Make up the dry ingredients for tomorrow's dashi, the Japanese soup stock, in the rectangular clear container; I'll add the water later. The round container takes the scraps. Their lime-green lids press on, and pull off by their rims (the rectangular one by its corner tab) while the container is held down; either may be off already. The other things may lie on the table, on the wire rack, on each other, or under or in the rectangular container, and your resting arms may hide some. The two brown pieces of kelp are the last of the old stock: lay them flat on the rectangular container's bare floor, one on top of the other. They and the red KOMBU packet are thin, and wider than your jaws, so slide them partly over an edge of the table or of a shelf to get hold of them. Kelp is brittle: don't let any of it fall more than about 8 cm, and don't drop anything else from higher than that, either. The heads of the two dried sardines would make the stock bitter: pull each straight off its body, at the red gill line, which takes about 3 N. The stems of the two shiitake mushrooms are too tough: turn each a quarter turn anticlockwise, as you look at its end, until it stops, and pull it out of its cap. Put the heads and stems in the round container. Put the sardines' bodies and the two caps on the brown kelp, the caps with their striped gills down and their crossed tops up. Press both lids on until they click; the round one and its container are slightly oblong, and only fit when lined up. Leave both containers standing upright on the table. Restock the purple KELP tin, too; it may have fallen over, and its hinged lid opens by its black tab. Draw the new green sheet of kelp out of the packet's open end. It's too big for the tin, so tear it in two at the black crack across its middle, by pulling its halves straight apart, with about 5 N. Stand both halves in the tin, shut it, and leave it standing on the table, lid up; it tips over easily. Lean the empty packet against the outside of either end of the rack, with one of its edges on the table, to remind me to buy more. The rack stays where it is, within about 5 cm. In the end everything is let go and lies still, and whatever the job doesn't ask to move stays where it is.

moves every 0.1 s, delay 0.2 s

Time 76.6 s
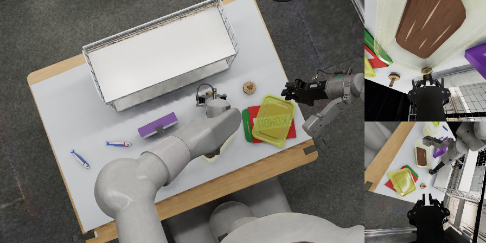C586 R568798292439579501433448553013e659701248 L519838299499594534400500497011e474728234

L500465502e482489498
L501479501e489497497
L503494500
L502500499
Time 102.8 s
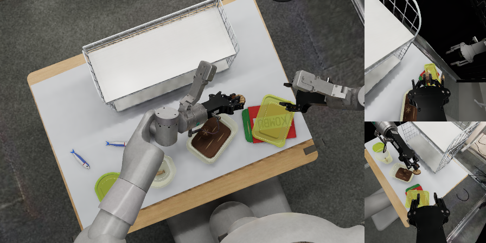C586 R568798292437576516524500597047e660697245 L536807292575556536566439456011e452749201

R487496493502501507515 L483484486492497485490e493502481
R474491486503501513515 L485486487492497486490e495503483
R477495482501501511510 L489490490494498489490
R475494483502501512500 L488490490494498490490
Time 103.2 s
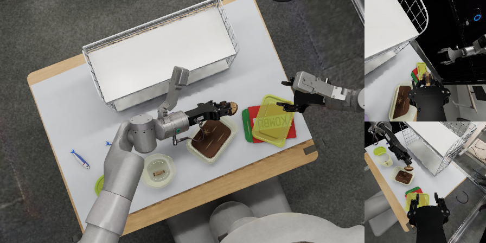C586 R564796292432571519525499597056e660697245 L529799286585541533551420468011e448748193

R470492481503501514500 L487487489493497487490
R475495481502500511500 L488490490495498490490
R475494481502500512500 L488491490494498490490
R471492480503501514500 L487486489493497487490
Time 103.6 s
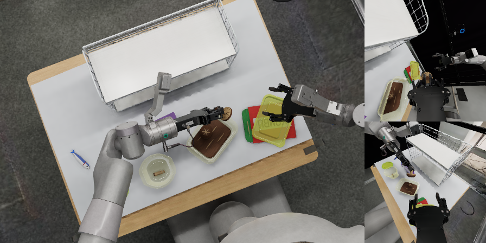C586 R554793286421557523527499596062e659699247 L524794282590530533538410477011e446748189

R475495481502500511500 L487491490494497490490
R475495481502500512500 L488491490494498489490
R471492482503501514500 L487487489493498487490
R475496481501500511500 L488491491494498490490
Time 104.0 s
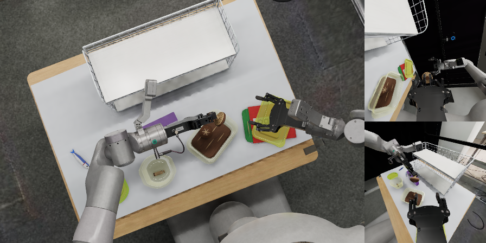C586 R544789280412540527529498596062e656705251 L519789278592518534524404486011e444748184

R475495481501500512500e488527506 L488490490494498490490
R475493483503501513500e487530505 L488488490494497488490
R476496481501501511500 L488491490494497490490
R485499488500500506500 L494496494496499495490
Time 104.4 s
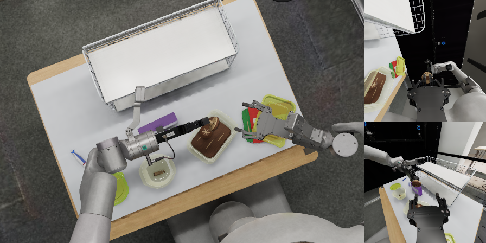C586 R535785276408524530530498595062e652712255 L514784275593507535509401495011e443747181

R488498491501500506500 L499499498
R488496493502500506500
R486497491500500506500 Le494494504
R489497494500501505500 Le493493505
